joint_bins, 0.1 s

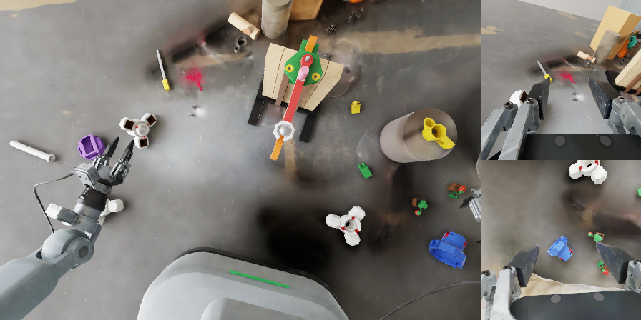R joints 47 29 -117 90 17 3 -75, 301 -430 298, -40 -5 -91, 85 34 -39, 77. L joints 116 -30 -19 -92 -74 -44 9, 305 438 227, 95 -8 -30, 0 -96 27, 50. Camera 289 69 967, 5 7 -100, 23 -97 -5

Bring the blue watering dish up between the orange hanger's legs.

128 123 125 129 120 135 134 196 131 117 118 128 133 135 124 126
